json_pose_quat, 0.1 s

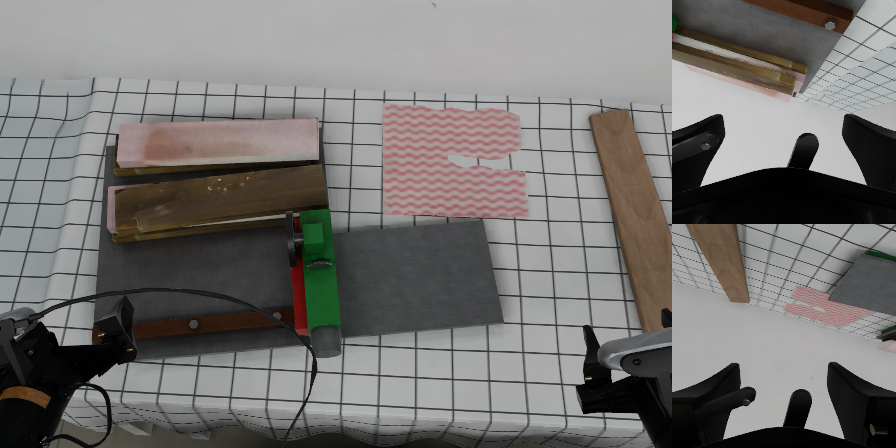R 205 -273 213, 85 10 -52, -24 95 -21, 71. L 181 303 180, 82 5 -57, -25 93 -28, 100. Camera -12 -8 876, 43 6 -90, 8 -100 -2
{"right": {"position": [0.205, -0.273, 0.213], "rotation": [0.490, -0.157, 0.857, -0.034], "gripper": 0.071}, "left": {"position": [0.181, 0.303, 0.180], "rotation": [0.461, -0.181, 0.866, -0.066], "gripper": 0.100}}

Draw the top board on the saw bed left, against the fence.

{"right": {"position": [0.229, -0.244, 0.228], "rotation": [0.440, -0.241, 0.865, -0.011], "gripper": 0.058}, "left": {"position": [0.196, 0.296, 0.198], "rotation": [0.390, -0.259, 0.878, -0.104]}}
